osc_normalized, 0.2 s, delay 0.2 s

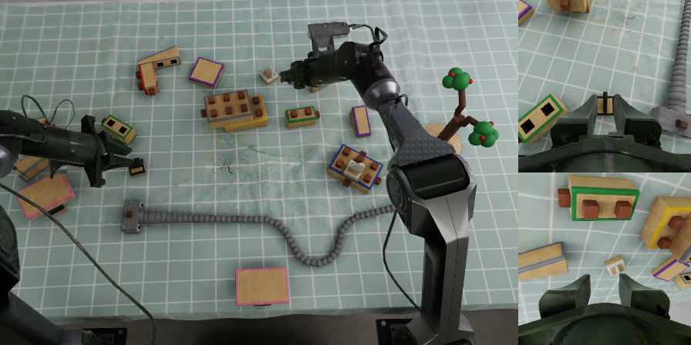R 542 -111 80, 44 37 -82, -30 92 26, 32. L 367 244 71, 16 -63 -76, -97 -24 0, 19. Camera 3 -12 856, 38 -1 -93, -3 -100 0

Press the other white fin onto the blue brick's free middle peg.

[0.021, 0.045, -0.014, -0.037, -0.046, 0.080, 0.36, 0.000, 0.000, 0.000, 0.000, 0.000, 0.000, 0.61]
